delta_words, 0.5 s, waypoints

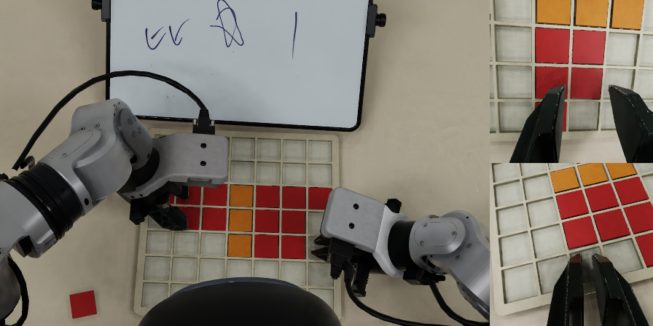R 98 850 262, -69 70 19, 26 -1 97, 8. L -54 838 300, 37 92 -12, 1 -13 -99, 33. Camera 864, 2 92 39, 100 -2 0

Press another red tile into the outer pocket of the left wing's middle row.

R right 1 down 3 near 3 tipnear 1 tipright 1 close 1 L right 1 up 4 near 1 tipaway 0 close 1
